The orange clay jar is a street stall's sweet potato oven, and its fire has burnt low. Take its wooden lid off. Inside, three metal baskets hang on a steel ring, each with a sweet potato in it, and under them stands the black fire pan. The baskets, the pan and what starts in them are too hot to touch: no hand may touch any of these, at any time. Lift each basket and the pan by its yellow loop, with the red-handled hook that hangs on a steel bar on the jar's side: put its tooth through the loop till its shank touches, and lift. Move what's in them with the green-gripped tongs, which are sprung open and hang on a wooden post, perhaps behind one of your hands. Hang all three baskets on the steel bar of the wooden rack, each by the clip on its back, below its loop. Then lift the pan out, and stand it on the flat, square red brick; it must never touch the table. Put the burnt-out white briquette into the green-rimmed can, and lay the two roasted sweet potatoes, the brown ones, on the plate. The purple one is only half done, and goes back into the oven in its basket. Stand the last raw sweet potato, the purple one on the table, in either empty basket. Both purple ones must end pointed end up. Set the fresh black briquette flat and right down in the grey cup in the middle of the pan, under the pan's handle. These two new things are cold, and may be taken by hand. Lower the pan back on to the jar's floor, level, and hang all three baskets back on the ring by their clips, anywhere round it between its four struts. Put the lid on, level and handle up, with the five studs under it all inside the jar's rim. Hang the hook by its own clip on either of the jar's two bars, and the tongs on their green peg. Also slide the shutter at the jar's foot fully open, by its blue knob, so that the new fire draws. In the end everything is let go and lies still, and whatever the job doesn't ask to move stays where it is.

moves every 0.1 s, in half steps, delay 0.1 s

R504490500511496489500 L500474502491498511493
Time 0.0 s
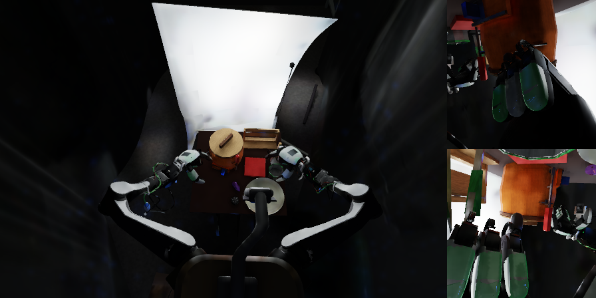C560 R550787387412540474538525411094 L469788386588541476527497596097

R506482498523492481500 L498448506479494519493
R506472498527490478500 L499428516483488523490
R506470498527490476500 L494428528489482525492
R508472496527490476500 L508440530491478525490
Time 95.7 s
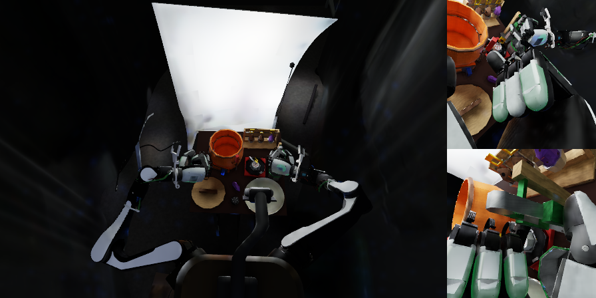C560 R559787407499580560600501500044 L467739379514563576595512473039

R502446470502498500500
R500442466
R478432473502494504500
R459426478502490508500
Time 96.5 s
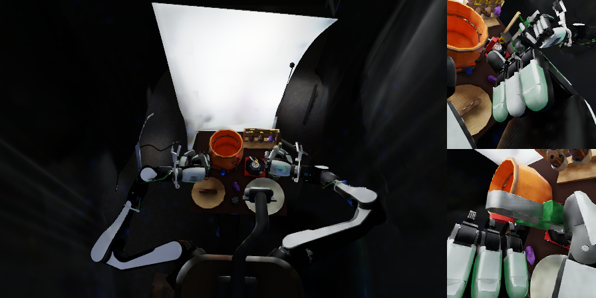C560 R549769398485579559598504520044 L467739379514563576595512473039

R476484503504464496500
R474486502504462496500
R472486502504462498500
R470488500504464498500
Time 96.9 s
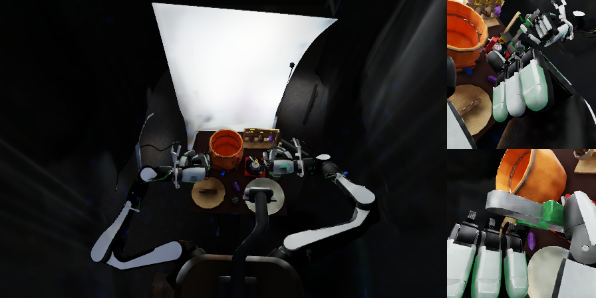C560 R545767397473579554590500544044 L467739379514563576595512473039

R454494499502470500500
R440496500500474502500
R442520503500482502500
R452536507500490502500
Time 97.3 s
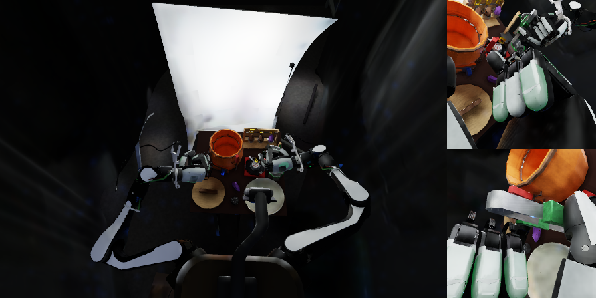C560 R537767397463579549581500559044 L467739379514563576595512472039

R464544508
R476532507
R484526507
R490524507
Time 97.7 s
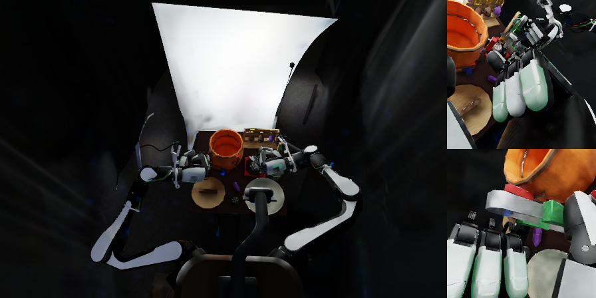C560 R532774398463579548580500560044 L467739379514563576595512472039

R494524506
R494520506
R494514504
R494512504
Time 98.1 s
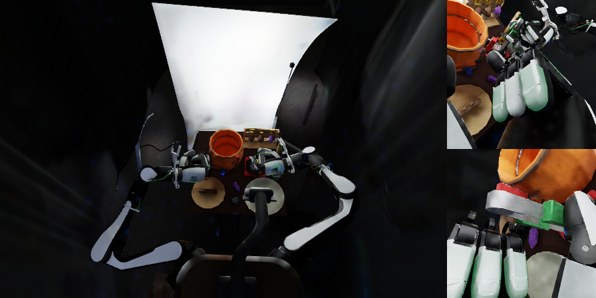C560 R531777399463579548580500560044 L467739379514563576595512472039

R496514506
R498512506
R498510504
R496506502
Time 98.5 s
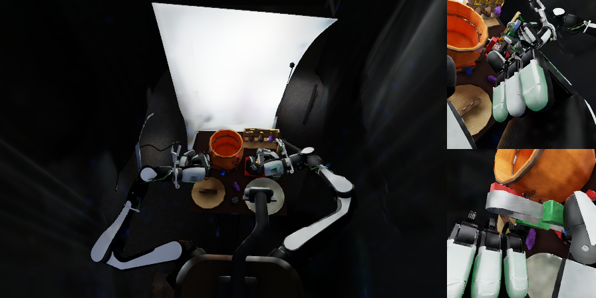C560 R531779400463579548580500560044 L467739379514563576595512472039

R498506502
R498504502
hold
hold
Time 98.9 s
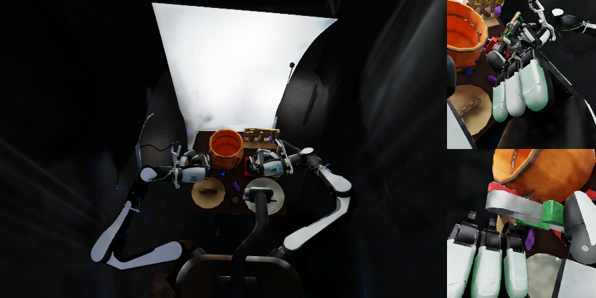C560 R531780400463580548580500560044 L467739379514563576595512472039

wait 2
R498510506
R497520510500502498500
R496522508
R494520502
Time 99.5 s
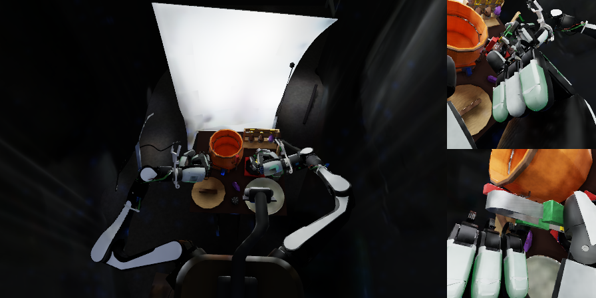C560 R530783401464580549580500560044 L467739379514563576595512472040

R496518502498502498500
R498516502
R498512500
R500512500
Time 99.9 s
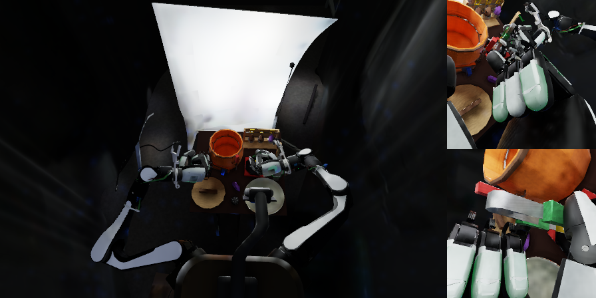C560 R530785401465580548581500559044 L467739379514563576595512472040

R500512500
R500512500
R500508500
hold
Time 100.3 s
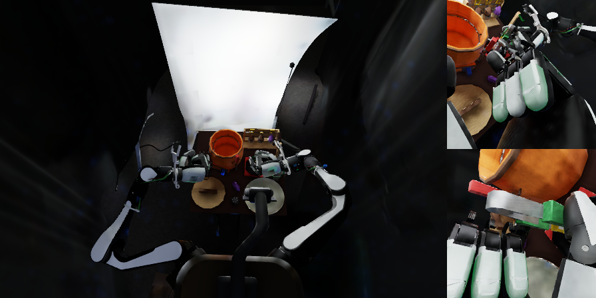C560 R530787401465580548581500559044 L467739379514563576595512472040

R500500500500500500476
R500500500500500500476
R500500500500500500482
R500500500500500500482
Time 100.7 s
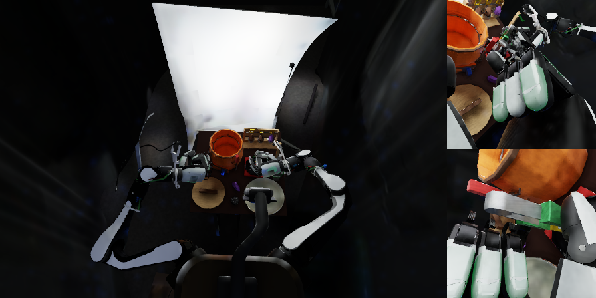C560 R530787401465580548581500559040 L467739379514563576595512472040

R500500500500500500482
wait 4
R500494502
R500488502
R500486500
R500486500
R511492487
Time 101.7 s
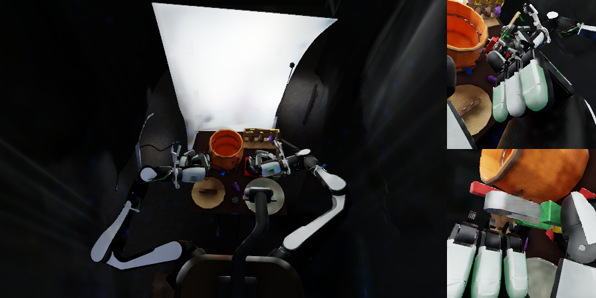C560 R530786401465580548581500559040 L467739379514563576595512473040

R521498477
R528500470
R530500468
R528476472
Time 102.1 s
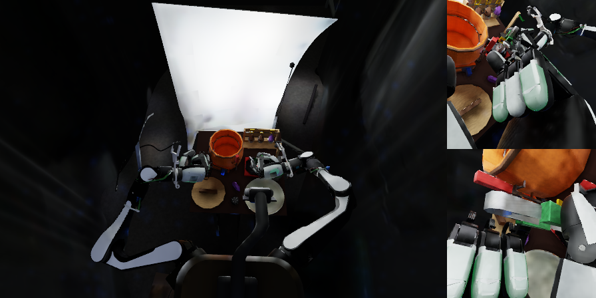C560 R533786396465580548580500559040 L467739379514563576595512473040

R527454474
R547444483502508502490
R567444488502516504490
R574464494500518500490
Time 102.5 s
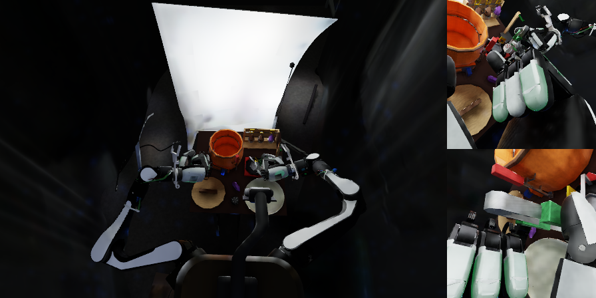C560 R539777392465580549583502556040 L467739379514563576595512473040

R566484496500516498490
R550494497500512498490
R536498494498508498490
R528498494498506498490
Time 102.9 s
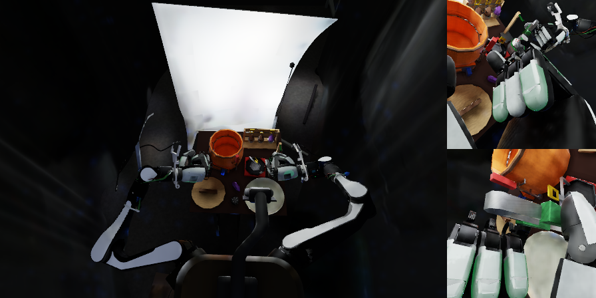C560 R549775392470580552587501549040 L467739379514563576595512473040

R524498497498506498490
R522498497500506500490
R516498497
R514500497498504498490
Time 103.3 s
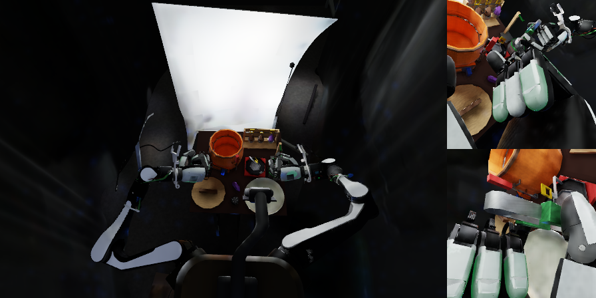C560 R553775392472580553589501546040 L467739379514563576595512473040

R514500497
R512498499
R510500499500502500490
R508498500
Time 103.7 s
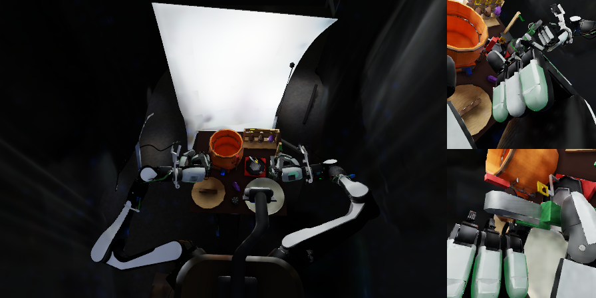C560 R554775391473581553590501544040 L467739379514563576595512473040

R508498498
R504498498
R504498500
hold
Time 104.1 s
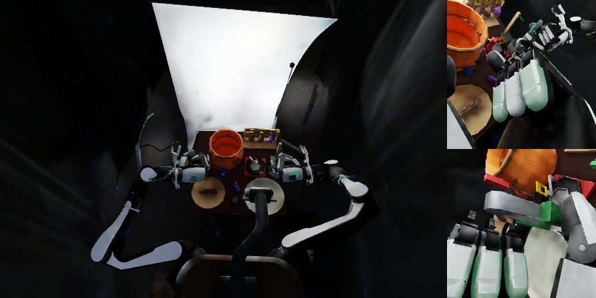C560 R555775391474581553590501544040 L467739379514563576595512473040

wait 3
R500516500502502498490
R500534500
R498532498
R496534498
R494532498
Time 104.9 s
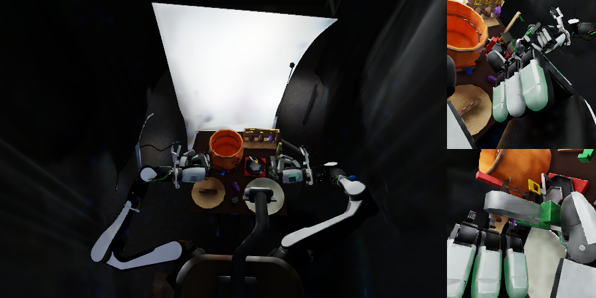C560 R556780392475580555590499543040 L467739379514563576595512473040

R496532498
R494530496
R494524498
R496520498
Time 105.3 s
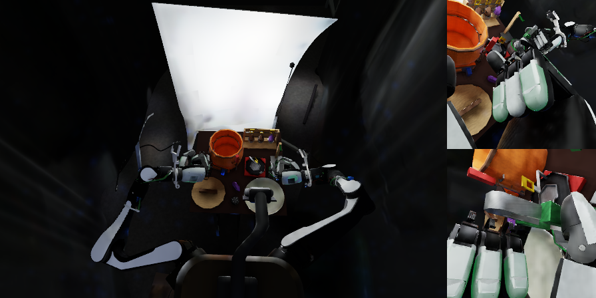C560 R556785392475580554590499543040 L467739379514563576595512473040

R496516498
R496514498
R496514498
R496514498
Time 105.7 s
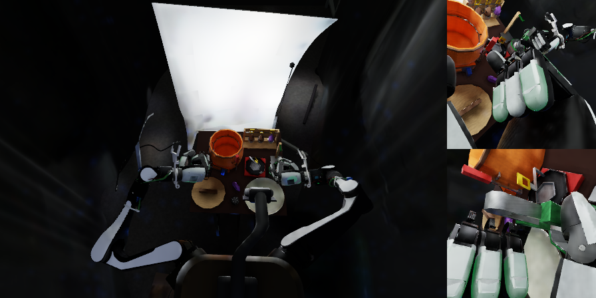C560 R556787392475580554590499543039 L467739379514563576595512473040

R496514498
R496508498
R496504498
hold
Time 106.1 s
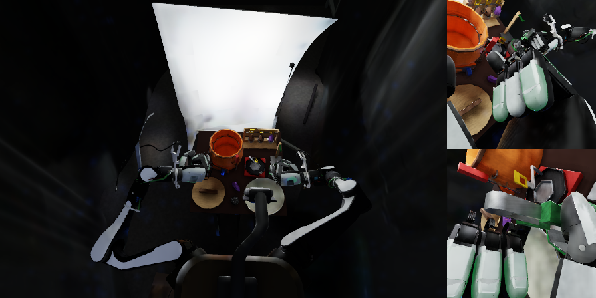C560 R556788391475580554590499543039 L467739379514563576595512473040

hold
R498502498500500500514
R498502498500500500511
R500502500500500500507
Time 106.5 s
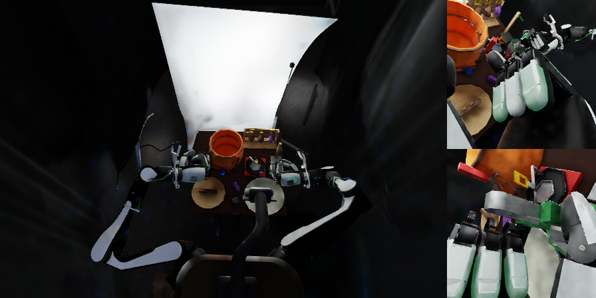C560 R556788391475580554590499543041 L467739379514563576595512473040

hold
hold
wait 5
R498470502
R498440504
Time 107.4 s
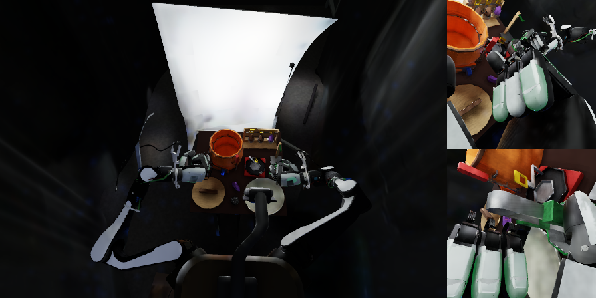C560 R555788391475581553590499543042 L467739379514563576595512473040

R491414523504506502500
R486406539506512502500
R469412558506516504500
R458418571508520508500
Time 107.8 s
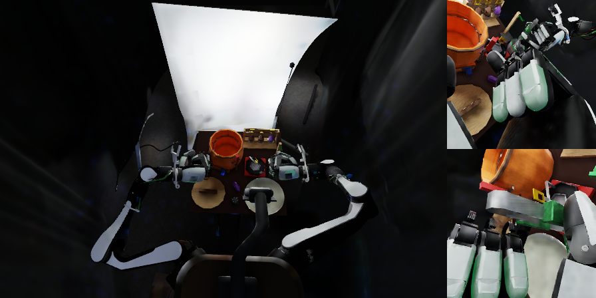C560 R551773397477581554592501538042 L467739379514563576595512473040

R456438573508520506500
R456460565504516504500
R455472561502514502500
R450480563502514502500
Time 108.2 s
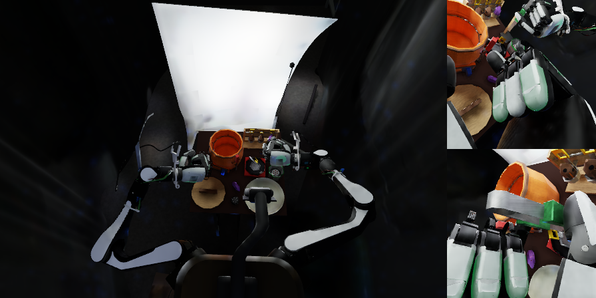C560 R544765410482579558597503526042 L467739379514563576595512473040

R450486565502514500500
R448492565500514498500
R447494559500514498500
R451496551500512500500
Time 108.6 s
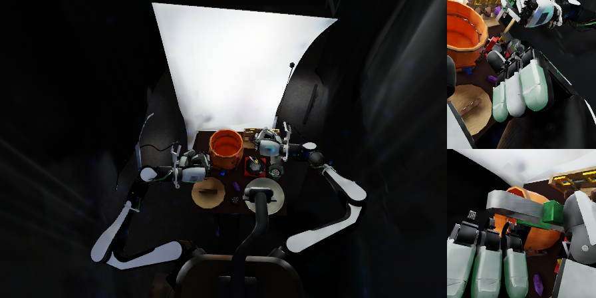C560 R536763422490580559599502515042 L467739379514563576595512473040

R456498541500508500500
R466500534500506500500
R479498519
R483500515500502500500
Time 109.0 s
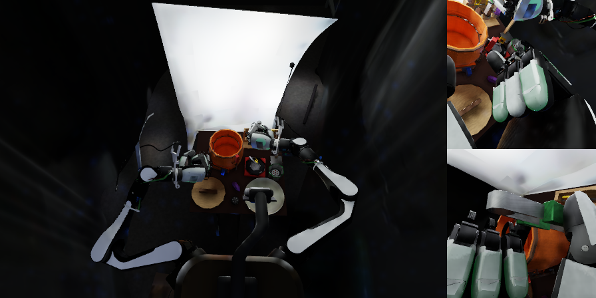C560 R530764428493580560599502510042 L467739379514563576595512473040

R485500517500504498500
R487500519
R485500515500504500500
R490500509
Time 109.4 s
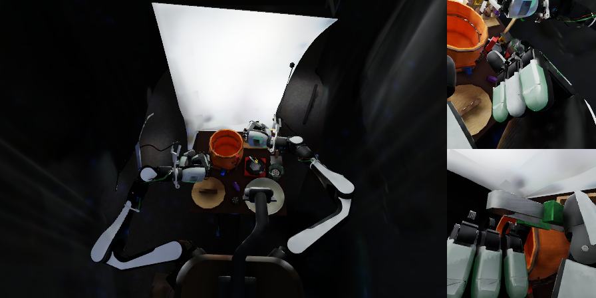C560 R529764431495580559600501508042 L467739379514563576595512473040

R490498509
R491498513500502498500
R493498510
R494498506
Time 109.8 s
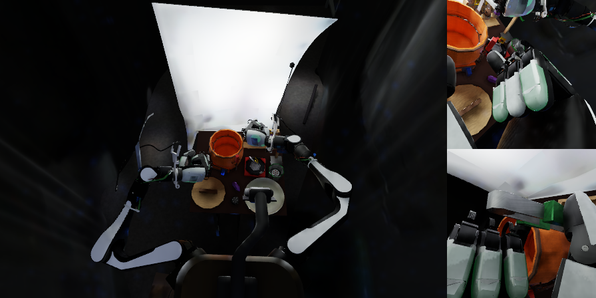C560 R527764433496581559600500507042 L467739379514563576595512473040

R494498504
R496498506
R496498506
R496498504
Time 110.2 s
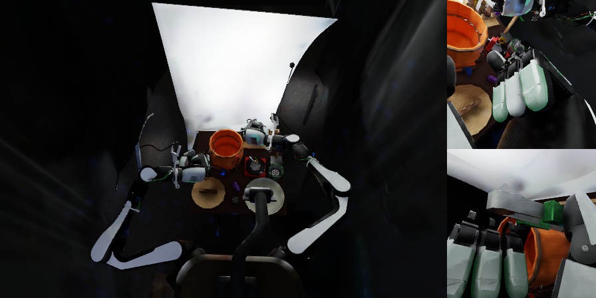C560 R527764434496581559600500506042 L467739379514563576595512473040

hold
hold
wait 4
R502514504502502500500
R502526508
